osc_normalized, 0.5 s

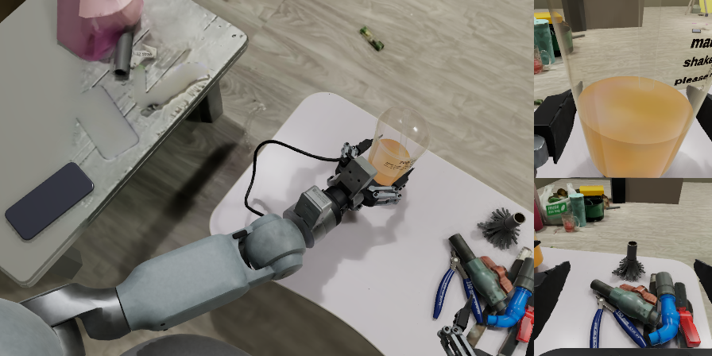R 424 -201 138, 96 16 -24, 16 -99 -1, 92. L 600 56 40, 95 -24 -18, -24 -97 0, 80. Camera 134 11 930, 31 22 -93, 58 -82 0

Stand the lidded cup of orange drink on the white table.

[0.000, 0.000, 0.000, 0.000, 0.000, 0.000, -1.00, 0.024, -0.051, -0.138, -0.005, 0.011, -0.029, -0.67]
